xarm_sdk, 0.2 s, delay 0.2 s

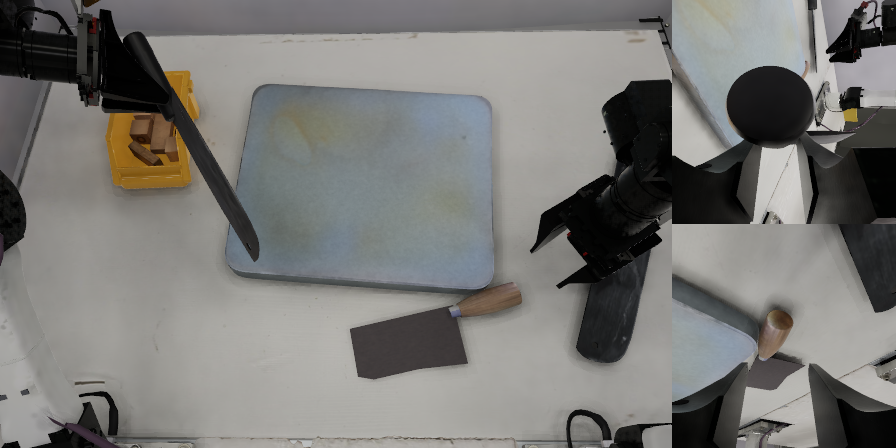R 250 -251 106, 0 8 -100, -86 -51 -4, 50. L 436 256 208, 16 -92 -37, -30 -40 87, 31. Camera 1 8 736, 43 3 -90, 1 -100 -3
right.set_servo_cartesian([250.3, -250.9, 106.5, -177.7, 3.7, -58.9])
right.set_gripper_position(459)
left.set_servo_cartesian([436.4, 255.9, 208.3, 112.9, -19.8, 2.1])
left.set_gripper_position(281)

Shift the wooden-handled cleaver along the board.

right.set_servo_cartesian([240.0, -227.0, 90.2, -177.6, 3.6, -69.7])
right.set_gripper_position(464)
left.set_servo_cartesian([436.3, 255.9, 208.3, 112.9, -19.8, 2.1])
left.set_gripper_position(0)
